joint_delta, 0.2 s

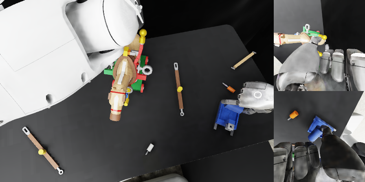R joints 80 -82 -16 93 -141 -17 28, 358 -373 71, 13 -10 -99, -66 -76 -1, 60, tips -47 -67 197, -44 -138 197, -18 -80 94, 2 -81 88, 23 -81 82. L joints 129 -16 -34 80 -114 20 6, 590 23 340, 53 36 -76, 58 -82 1, 31, tips -41 80 195, -40 119 195, -17 77 97, 3 78 91, 24 78 85. Camera 265 36 727, 33 -7 -94, -21 -98 0

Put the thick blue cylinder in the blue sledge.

R500502496502460485515458l500500500 L500500500500500500500502t500500500i500500500l500500500
